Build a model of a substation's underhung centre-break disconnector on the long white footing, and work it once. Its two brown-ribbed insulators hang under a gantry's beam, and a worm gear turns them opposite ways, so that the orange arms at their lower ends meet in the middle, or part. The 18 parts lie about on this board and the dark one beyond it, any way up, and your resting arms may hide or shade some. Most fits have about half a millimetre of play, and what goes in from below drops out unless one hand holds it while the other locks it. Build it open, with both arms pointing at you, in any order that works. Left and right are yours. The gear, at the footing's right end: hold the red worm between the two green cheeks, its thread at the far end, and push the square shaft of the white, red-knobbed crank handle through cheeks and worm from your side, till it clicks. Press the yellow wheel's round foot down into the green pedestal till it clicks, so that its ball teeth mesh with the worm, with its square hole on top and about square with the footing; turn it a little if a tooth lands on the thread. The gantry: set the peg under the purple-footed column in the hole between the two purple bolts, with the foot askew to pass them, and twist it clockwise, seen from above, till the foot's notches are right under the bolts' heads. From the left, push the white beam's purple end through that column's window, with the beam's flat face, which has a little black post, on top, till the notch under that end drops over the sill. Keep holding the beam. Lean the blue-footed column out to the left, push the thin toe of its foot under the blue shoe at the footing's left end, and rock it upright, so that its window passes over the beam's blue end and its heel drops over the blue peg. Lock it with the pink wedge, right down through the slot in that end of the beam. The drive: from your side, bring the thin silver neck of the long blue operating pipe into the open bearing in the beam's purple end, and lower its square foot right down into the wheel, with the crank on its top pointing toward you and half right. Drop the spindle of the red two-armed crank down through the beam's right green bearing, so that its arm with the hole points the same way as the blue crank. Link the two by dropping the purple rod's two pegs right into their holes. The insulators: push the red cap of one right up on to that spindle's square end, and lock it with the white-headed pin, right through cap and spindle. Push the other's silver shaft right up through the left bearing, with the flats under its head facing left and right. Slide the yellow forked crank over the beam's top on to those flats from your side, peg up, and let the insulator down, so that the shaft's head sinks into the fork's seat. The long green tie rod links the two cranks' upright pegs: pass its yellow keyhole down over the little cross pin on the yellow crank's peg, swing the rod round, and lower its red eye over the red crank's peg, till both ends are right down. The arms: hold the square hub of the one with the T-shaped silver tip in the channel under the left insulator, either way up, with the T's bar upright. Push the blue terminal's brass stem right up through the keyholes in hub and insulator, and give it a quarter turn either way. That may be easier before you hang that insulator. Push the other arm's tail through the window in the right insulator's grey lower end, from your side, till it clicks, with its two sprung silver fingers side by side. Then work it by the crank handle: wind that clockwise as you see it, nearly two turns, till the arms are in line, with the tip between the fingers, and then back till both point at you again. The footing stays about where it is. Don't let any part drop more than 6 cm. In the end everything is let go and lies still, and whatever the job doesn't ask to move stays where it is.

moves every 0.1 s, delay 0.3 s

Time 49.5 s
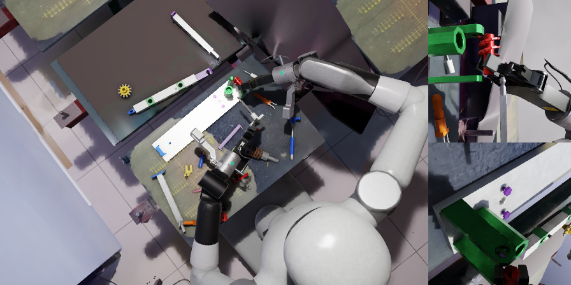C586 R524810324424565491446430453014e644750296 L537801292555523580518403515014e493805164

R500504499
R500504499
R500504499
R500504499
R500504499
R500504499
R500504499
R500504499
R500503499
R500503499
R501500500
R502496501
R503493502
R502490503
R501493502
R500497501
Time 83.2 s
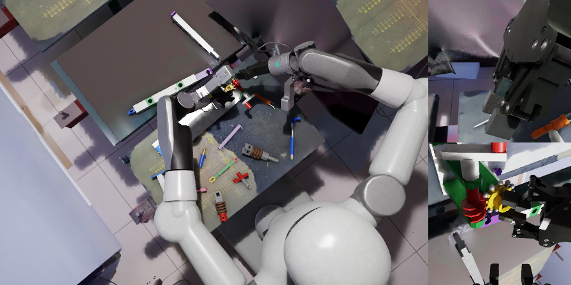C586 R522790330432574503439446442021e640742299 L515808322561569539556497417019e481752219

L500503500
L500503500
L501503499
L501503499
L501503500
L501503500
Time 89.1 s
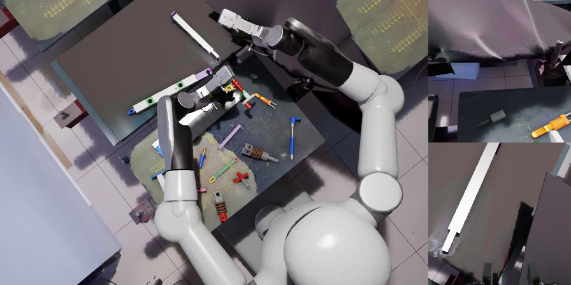C586 R516790365453578543544479587033e615756303 L515809323561569539556497417027e481752219

R482526489492509502500
R485521491494507502500
R488518492495505501500e491500499
R489516493496504501500e494493502
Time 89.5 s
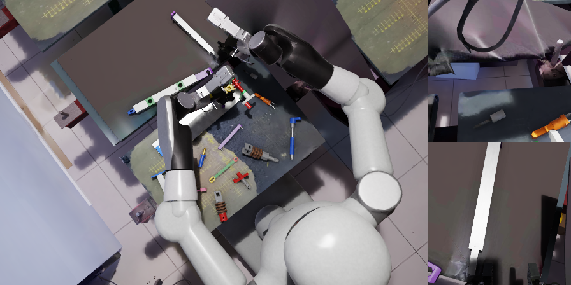C586 R508799362458581542560490579033e606760302 L515809323561569539556497417027e481752219

R494509499499504500500
R495507498499503500500
R495507496498502501500
R496508497498502501500e499493502
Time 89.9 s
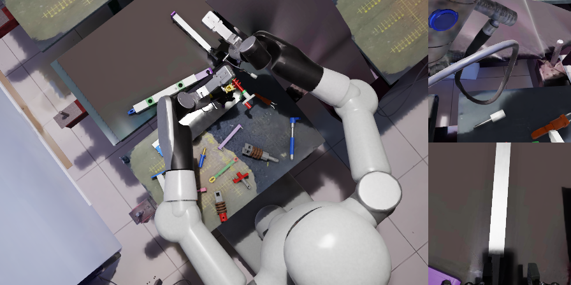C586 R504805360460582541566495575033e602761301 L515809323561569539556497417027e481752219

R496508497498503500500e498490503
R499505501499503499500
R497504500
R498503499
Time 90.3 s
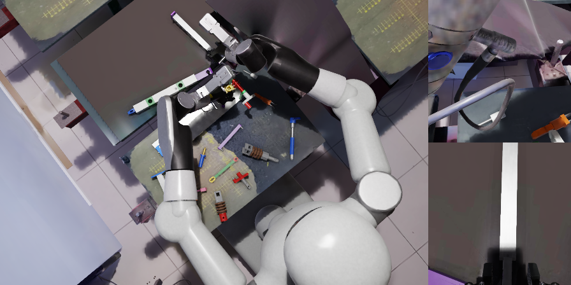C586 R502808358460583540568498573033e600761301 L515809323561569539556497417027e481752219

hold
hold
hold
L494493496
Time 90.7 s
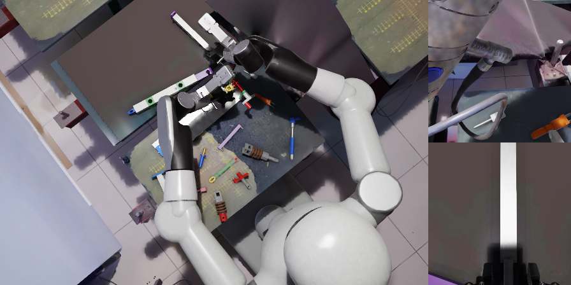C586 R501808358460583540569498572033e599760302 L515809323561569539556497417027e480752219

L488486492
L476480494501498503500
L470477497501496505500
L466478501501495508500
L467482503502495509500
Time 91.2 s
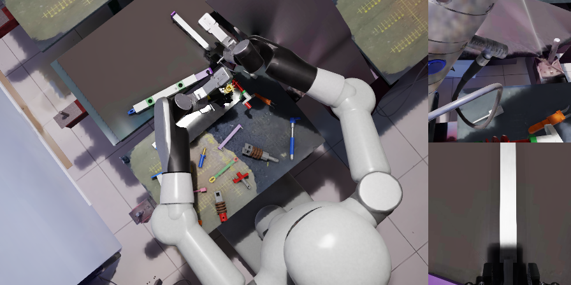C586 R501808358461583540569498572033e599760302 L511805320559570539557498418027e477750216

L472485503502495508500
L483491501501497505500
L486492501500498504500
L485493501500497504500
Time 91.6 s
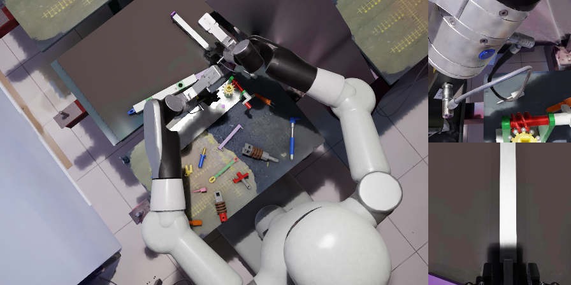C586 R501808358461583540569498572033e599760302 L498798321548576544563505422027e472745213

L485492501501497504500
L488493501501498503500
L490494501500499503500
L491495501500499503500
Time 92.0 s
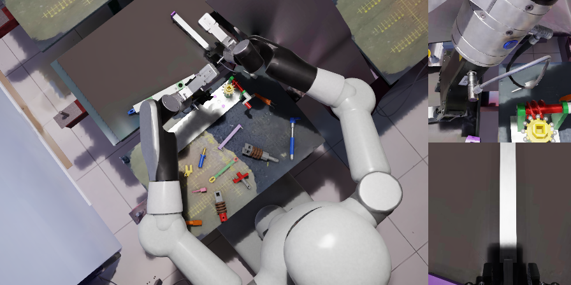C586 R501808358461583540569498572033e599760302 L493796321543578546565509424027e471742212

L492495501500498502500
L492495501500498502500
L492495501501499502500
L494496501
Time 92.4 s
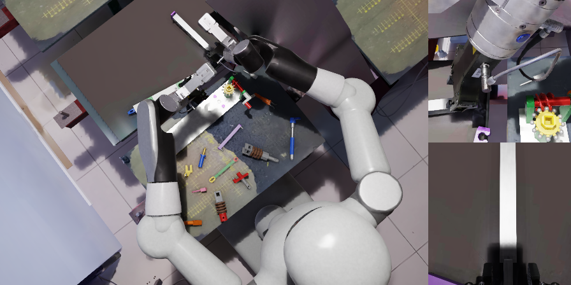C586 R501808358461583540569498572033e599760301 L490794321540579547566511426027e470741212

L496498500e499493499
L498498500e500493500
L496498500
L498498501
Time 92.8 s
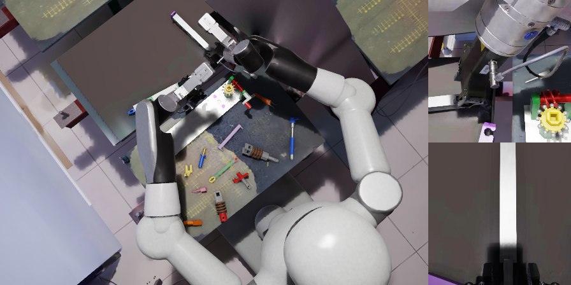C586 R501808358461583540569498572033e599760301 L489794321539579548566512426027e470740211

L499498501
hold
hold
hold
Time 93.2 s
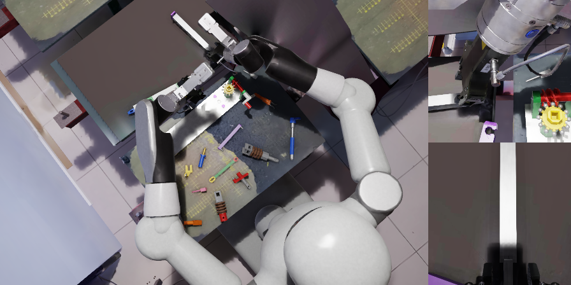C586 R501808358461583540569498572033e599760301 L487794321538579548567513427027e470738211

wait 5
R495512505
R490522510
R490523509
R492516507
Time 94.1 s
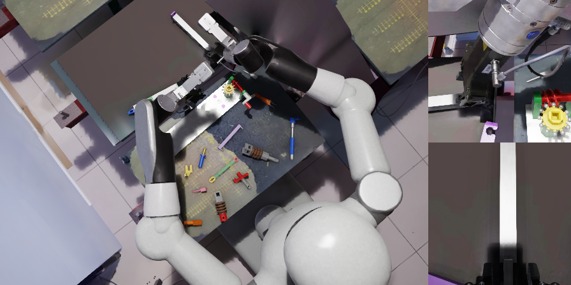C586 R500810359460583540569499572033e598760301 L487793321538579548567513427027e470738211

R493511506
R493508506
R494506505e492494500
R496503504e495493501
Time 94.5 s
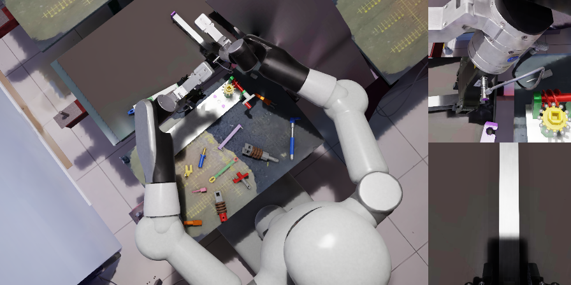C586 R497819362461583539569499572033e593760300 L487793321538579548567513426027e470738211

R497502504
R496503503
R495503503
R496503504
